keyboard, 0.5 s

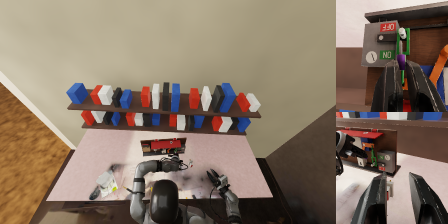R 292 837 292, -49 4 87, 87 1 49, 23. L 89 908 438, 14 65 74, -99 4 16, 9. Camera 1021, 2 72 70, 100 -3 0

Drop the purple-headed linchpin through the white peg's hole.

L> f3 w9 x9
